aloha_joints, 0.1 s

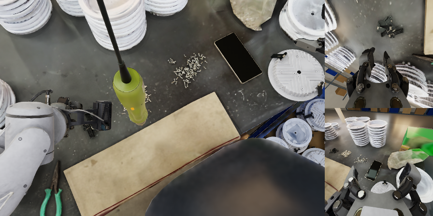R joints -90 -51 155 -121 0 -28 79, 354 -454 239, 90 36 -23, 37 -93 1, 121. L joints -19 -41 2 -107 35 -57 -57, 469 156 109, 37 -14 -92, -78 48 -39, 22. Camera 193 31 791, 25 -14 -96, -48 -88 0
[-0.326, -0.713, 0.036, -1.871, 0.604, -0.999, -0.996, 0.18, -1.577, -0.887, 2.704, -2.106, 0.003, -0.482, 1.387, 1.00]

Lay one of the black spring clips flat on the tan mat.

[-0.677, -0.837, 0.472, -1.810, 0.846, -0.999, -0.529, 0.18, -1.577, -0.887, 2.704, -2.106, 0.003, -0.482, 1.387, 1.00]
